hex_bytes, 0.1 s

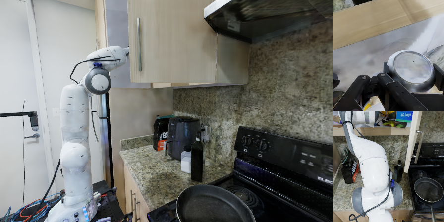R 86 -162 1043, 51 70 50, -37 -34 86, 63. Camera 539, 0 13 99, 100 1 0

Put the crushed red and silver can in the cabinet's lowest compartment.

8057FF8077FA80F807BBF
